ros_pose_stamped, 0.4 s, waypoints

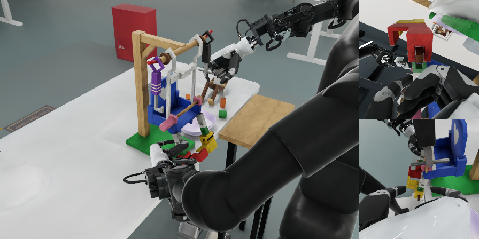R 414 -122 214, -9 83 -56, 98 -2 -18, 41, tips -3 99 204, -6 162 211, -16 119 142, -33 121 143, -50 129 144. L 412 84 107, 4 -99 15, 92 -2 -39, 20, tips 40 111 198, 44 155 201, 41 120 137, 59 123 134, 77 131 132. Camera -9 727 686, 46 -70 -55, -83 -55 1
right_pose: {position: {x: 0.4139, y: -0.1215, z: 0.2140}, orientation: {x: -0.658, y: -0.587, z: -0.275, w: 0.383}}
right_gripper: {position: 0.0406}
right_thumb: {thumb_x: -0.0030, thumb_y: 0.0986, thumb_z: 0.2041}
right_index: {index_x: -0.0057, index_y: 0.1620, index_z: 0.2107}
right_middle: {middle_x: -0.0156, middle_y: 0.1189, middle_z: 0.1424}
right_ring: {ring_x: -0.0326, ring_y: 0.1215, ring_z: 0.1426}
right_little: {little_x: -0.0504, little_y: 0.1292, little_z: 0.1441}
left_pose: {position: {x: 0.4121, y: 0.0842, z: 0.1070}, orientation: {x: 0.344, y: 0.552, z: -0.626, w: 0.431}}
left_gripper: {position: 0.0198}
left_thumb: {thumb_x: 0.0404, thumb_y: 0.1112, thumb_z: 0.1980}
left_index: {index_x: 0.0439, index_y: 0.1552, index_z: 0.2012}
left_middle: {middle_x: 0.0414, middle_y: 0.1201, middle_z: 0.1365}
left_ring: {ring_x: 0.0585, ring_y: 0.1235, ring_z: 0.1341}
left_little: {little_x: 0.0766, little_y: 0.1310, little_z: 0.1320}

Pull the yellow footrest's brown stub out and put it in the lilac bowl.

right_pose: {position: {x: 0.3892, y: -0.0902, z: 0.0688}, orientation: {x: -0.709, y: -0.590, z: -0.111, w: 0.369}}
right_gripper: {position: 0.0304}
right_thumb: {thumb_x: -0.0031, thumb_y: 0.1019, thumb_z: 0.2037}
right_index: {index_x: -0.0059, index_y: 0.1590, index_z: 0.2098}
left_pose: {position: {x: 0.4124, y: 0.0842, z: 0.1072}, orientation: {x: 0.345, y: 0.552, z: -0.626, w: 0.431}}
left_gripper: {position: 0.0000}
left_thumb: {thumb_x: 0.0404, thumb_y: 0.1107, thumb_z: 0.1982}
left_index: {index_x: 0.0439, index_y: 0.1554, index_z: 0.2013}
